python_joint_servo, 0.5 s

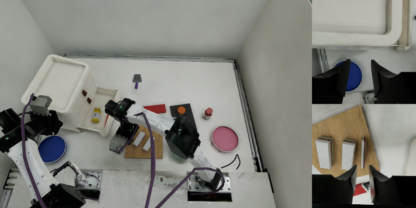R joints 60 127 110 -74 -15 -101, 206 74 88, -24 9 -97, 32 95 0, 23. L joints 44 51 51 -54 38 41, 211 389 207, 75 -13 -65, -16 -99 1, 42. Camera -89 -42 963, 47 0 -88, 3 -100 2
right.servo_j([1.054, 2.214, 1.915, -1.294, -0.257, -1.770])
right.gripper.move(0.023)
left.servo_j([0.770, 0.891, 0.883, -0.950, 0.658, 0.713])
left.gripper.move(0.042)

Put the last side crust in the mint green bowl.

right.servo_j([1.045, 2.233, 1.817, -1.170, -0.250, -1.762])
right.gripper.move(0.022)
